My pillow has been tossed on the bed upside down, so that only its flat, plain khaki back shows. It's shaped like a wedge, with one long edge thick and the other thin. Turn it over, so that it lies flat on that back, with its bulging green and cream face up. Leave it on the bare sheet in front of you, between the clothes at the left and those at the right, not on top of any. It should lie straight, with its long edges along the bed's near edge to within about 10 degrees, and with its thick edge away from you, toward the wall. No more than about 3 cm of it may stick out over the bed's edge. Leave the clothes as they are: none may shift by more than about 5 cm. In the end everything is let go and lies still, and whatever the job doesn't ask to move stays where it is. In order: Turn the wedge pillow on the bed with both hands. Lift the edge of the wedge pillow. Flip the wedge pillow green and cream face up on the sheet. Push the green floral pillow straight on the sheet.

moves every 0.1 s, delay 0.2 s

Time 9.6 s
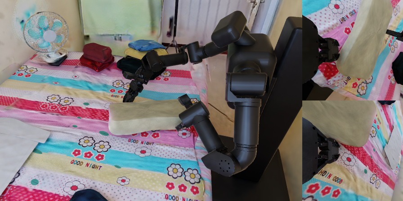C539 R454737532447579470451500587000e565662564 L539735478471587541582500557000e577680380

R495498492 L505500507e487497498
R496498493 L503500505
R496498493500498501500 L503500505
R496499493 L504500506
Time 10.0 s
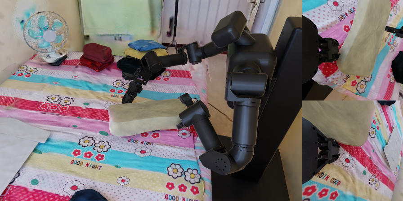C539 R453737530447579470450500587000e564661563 L540735480471587541582500557000e575680381

R497499494 L504500506e493499501
R498499495 L503500504e492498499
R499499497
hold
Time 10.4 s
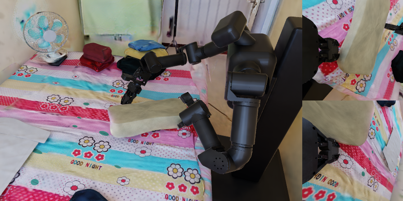C539 R452737527447579469449499586000e563661561 L542735482472587541582500557000e574681382

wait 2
R502490505498500499500 L500491498500498500500
R504481512497501499500 L500482496
R509472519493506498500 L497470498502498501500
R515469520488509496500 L493463498502498502500e484494497
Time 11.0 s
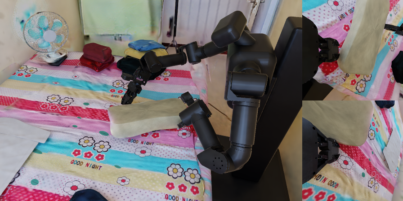C539 R453735528448579468449502586000e563661563 L542733481471587540581500558000e572680382

R523471521486510495500 L485459500502497502500e471491498
R529473522485510495500 L478459501502497502500
R531477519486509496540 L475465504502498502500
R529481517488509496540 L471471506502498502500
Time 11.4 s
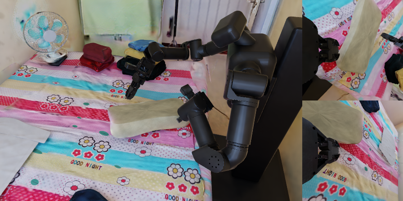C539 R461724535450577460460520589000e569661571 L538719480469586541579500561000e566678382

R523486512491507497540 L475480505501498502500e467482498
R524487513490508497540 L473482507501497502500e466479498
R529487513488508496540 L471484507
R525491514491507497536 L473486507501498502500
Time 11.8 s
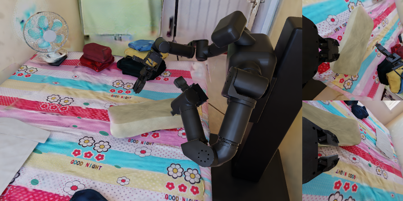C539 R472717540449572453472537588041e580664578 L529708482466584541577500564000e554674383

R525491513491508497523 L472488509502498502500
R531490511489508496511 L469490511502498501500e476483504
R527493513491507496500e528502512 L471490510e475480502
R527494513491508496500e531498514 L469493507500498503500
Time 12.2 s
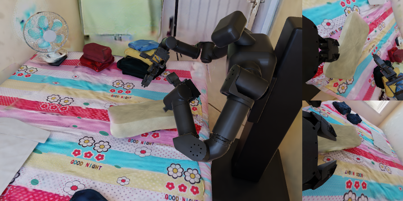C539 R484713543448567447483552583080e590668580 L518704485464583542575500566000e545669385

R532496513490509495500 L469495510501498502500
R529498511491507496500 L473495510
R528497511491507496500 L472496511501498501500e485490510
R532496510489508496500e541494512 L468497513501497501500e484490511
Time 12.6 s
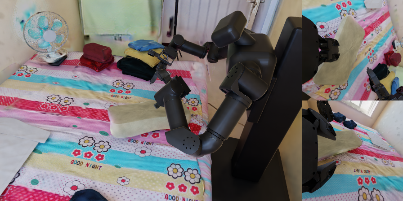C539 R495709546447562443495565576083e602670583 L505701488461582541573501568000e538664388

R530500510491507496500e539490513 L471498510
R531503509492507495500 L472499511501498501500
R534500506489508495500 L469501512501498502500
R530501508492507496500 L473501511
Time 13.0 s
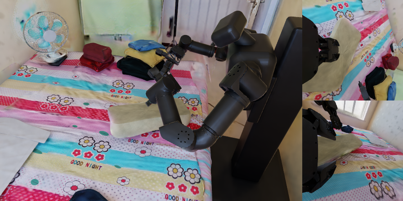C539 R507708549444556439505576565083e616669586 L494701492459582541571500571000e533661392

R530503507492507496500 L474503511501498501500
R534502506489508495500 L470504512
R530504506491507495500e534494495 L474504511501498501500
R530505505491507496500 L473505511501498502500
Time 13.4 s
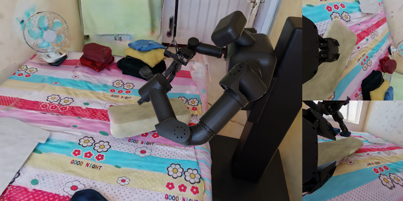C539 R519707550441550436516584551083e630668585 L482702496456580540569501573000e530661397

R534505503489508496500 L471508513501498501500
R530507503491507495500 L474506510
R529509501491507495500 L474507510501498501500
R532510500490508496500 L471510511502498501500
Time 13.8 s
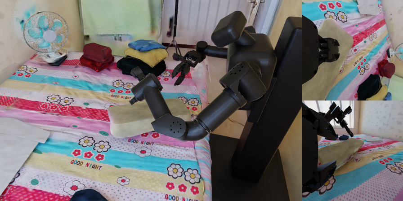C539 R532709551438544435526590536083e643668580 L470705500454579540566501575000e527660403

R529512499491506496500 L476510510
R524512498491506496500 L477510509500498501500
R521514498491507496500 L478510509501498501500
R520516497492506496500 L482510509
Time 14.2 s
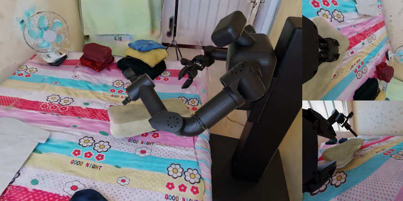C539 R542712550435540435533592523083e653667574 L460708503452578540565500576000e525659408

R516512498494504497500e511496493 L485508506500499501500
R509506500497502498500e507495499 L492504505e501503509
R507508498 L495504504e501504507
R505509498499501499500 L495505504501499500500
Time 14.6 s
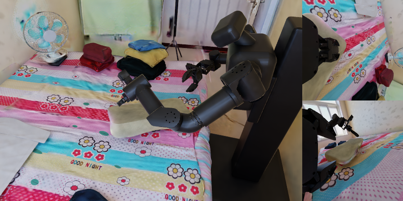C539 R550717549431535436539592508083e658668569 L452712506450577539563501578000e523658413

R506509497 L495505503
R505507497 L497505504
R504506498499501499500 L497504504
R504506498 L496503504
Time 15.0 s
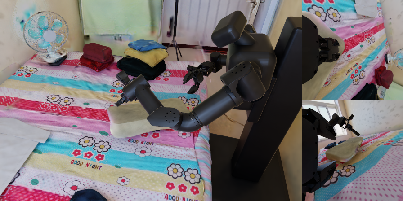C539 R551720548431535437540591507083e659668567 L449714506449577539562500579000e523658414

R505506498e503496501 L496502504
R504505498499500499500e503496502 L497503503
R503504499 L498501503
R502502500 L500500502
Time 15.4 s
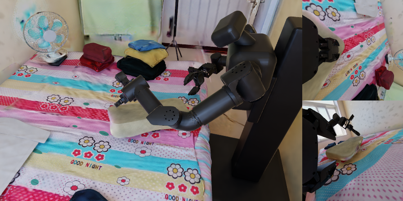C539 R553722547430534437540591505083e660668566 L447715507449577539562500579000e523658416

L501499503
L501500503
L501500503
L501499502
hold
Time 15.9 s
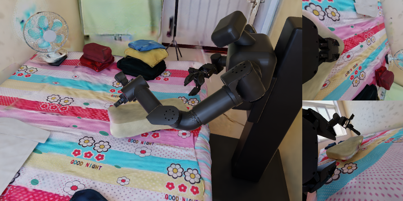C539 R553723546431534437541591504083e660668567 L447716507449577539562500579000e523658416

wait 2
R498502498 L499506502
R495504496 L498513502
R491506492500501501500 L499521501
R488507489 L500526499
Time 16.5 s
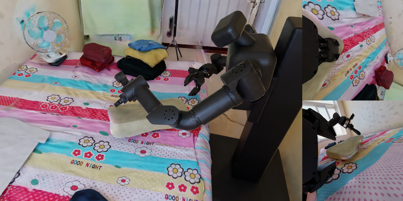C539 R553723546431535437541591505083e660668566 L447717508449576540562500578000e523658417

R487506487 L501525499
R486506488 L501523498
R487506488 L502521498
R487506488 L504523495
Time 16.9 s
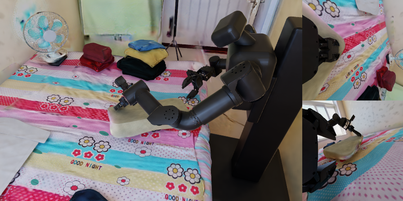C539 R549726543430534438541591505083e658671564 L445723509449576540562500578000e524660418

R486503487 L505520494
R484501486 L506518494
R479498482 L506514495
R476498478 L506512495
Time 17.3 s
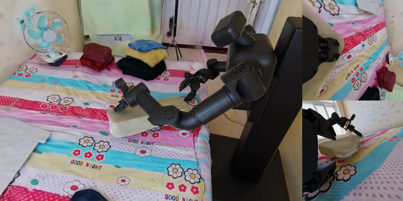C539 R544729538430535438541591505083e655674562 L445727510448575541562500579000e525661419

R476497477 L506511495
R477497479 L505511495
R481496484 L505510495
R486496487 L504507496
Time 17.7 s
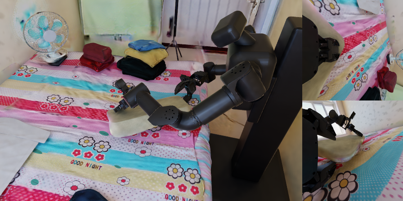C539 R536729531430535438541591505083e651678559 L445728509448576540562500579000e525661419

R490496492499501501460 L504507496
R493496494499501501460 L503507497
R496495496499500501460 L504503497
R497495497499500501460 L504498497
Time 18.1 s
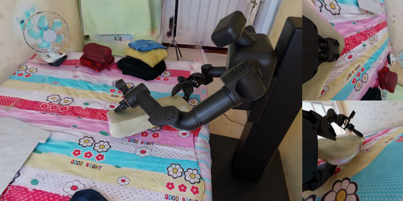C539 R532729527430535438542591504076e649681557 L445728509448576540562500579000e525661419

R497493498500500501460 L502485495
R499496498501499500460 L497475494
R500498499500500499460 L493476496
R500498499500500499460 L490476496
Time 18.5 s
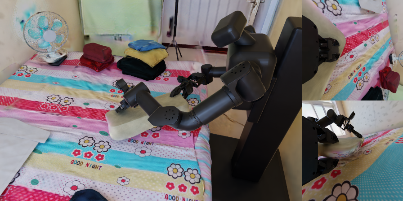C539 R531727527429534438540591503044e649681557 L447727507451578539562500578000e524660418

R500498500501500500460 L492479494
R500498500 L489478493
R500498500 L491481496
R501499500 L492484497
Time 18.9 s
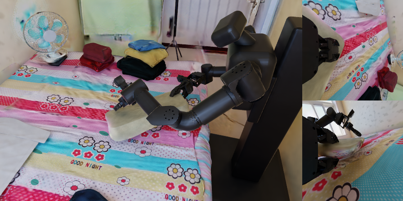C539 R530726526429534438540591504042e649681557 L446720505451578539562500578000e523658416

R501499500 L493486498
R501499500 L493487498
L494487498
R500500501 L494487498
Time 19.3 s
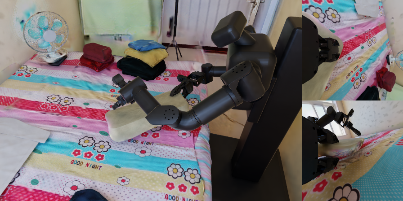C539 R530725526429534438540592504040e649680557 L444717503451578539562500578000e522656415

R500500501 L494487498
L494489498
L495491500
L496493501
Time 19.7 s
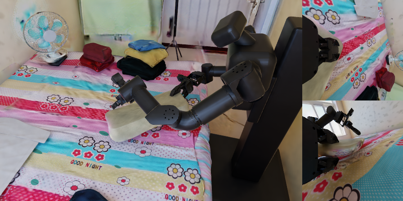C539 R531724526429534438540591504039e649680557 L444715502450578539562500578000e522656414

L496493501
L496493501
L496493501
L497494501
L498497501
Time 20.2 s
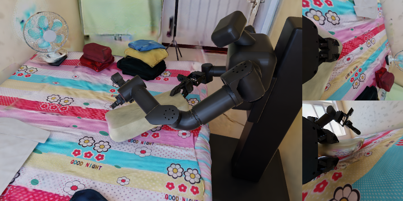C539 R530724526429534438540591504039e649680557 L443714502450577539562500578000e522655414

L499498500
hold
hold
hold
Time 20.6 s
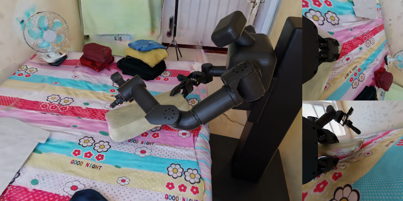C539 R530724526429534438540591504039e649680557 L442713502450577539562500579000e521655413

hold
R501497498502499501490 L495493488500501500540
R501494496505497503490 L491486476500501500540
R501494495504497503490 L490487478500499501540
R502492493504497505490 L492488479502500502540
R502489490505496506490 L494488474503501503540
R502486488505495507490 L489487464503500504535
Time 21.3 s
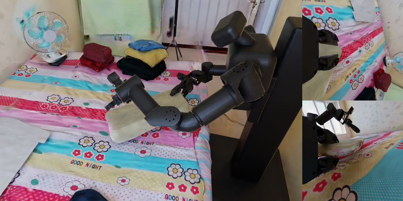C539 R531723526430536439538592511039e650680557 L440708495449576541562500578042e521653408

R501488490503496505490 L494492478502501503521
R502486489504496506490 L496494477503501504510
R502484488506495508490 L497492473504501504500
R502481486507493509490 L493492461503500505500
